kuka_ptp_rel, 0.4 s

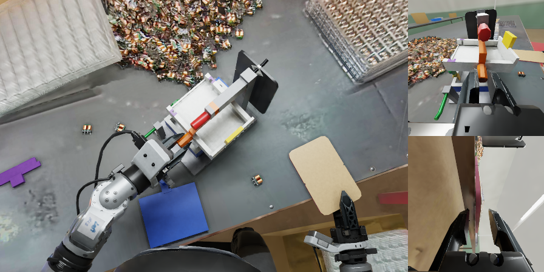R joints 3 -37 33 52 -50 -17 -77, 188 -287 5, 99 12 2, -3 0 100, 34. L joints -2 37 -16 -30 -19 22 -16, 277 45 105, 69 -68 -26, -72 -69 -10, 16. Camera 107 3 718, 28 0 -96, 2 -100 0

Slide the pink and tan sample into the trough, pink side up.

R: PTP_REL {A1 0.84, A2 0.03, A3 0.05, A4 -0.70, A5 -0.05, A6 0.29, A7 0.21}
R: GRIP(34.0)
L: GRIP(0.0)
